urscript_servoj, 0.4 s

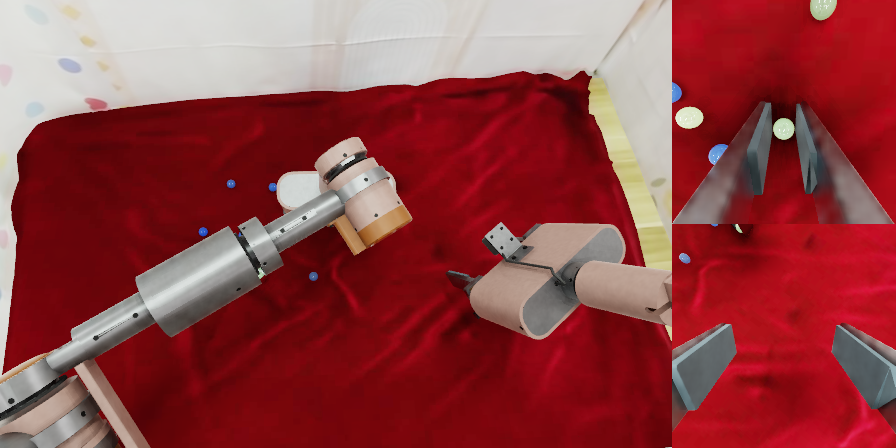R joints 116 -88 -108 -105 19 100 -11, 433 -142 113, 40 30 -87, 61 -79 1, 67. L joints -127 -106 152 -58 -13 83 -60, 553 37 14, 23 0 -97, 0 -100 0, 16. Camera 258 61 695, 37 -4 -93, -4 -100 2
servoj([2.0290, -1.5282, -1.8853, -1.8334, 0.3363, 1.7391, -0.1977]) # right
rq_move(36) # right
servoj([-2.2119, -1.8568, 2.6517, -1.0036, -0.2321, 1.4486, -1.0544]) # left
rq_move(204) # left

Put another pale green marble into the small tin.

rq_move(34) # right
servoj([-2.2148, -1.8593, 2.6457, -1.0227, -0.2292, 1.4740, -1.0634]) # left
rq_move(227) # left
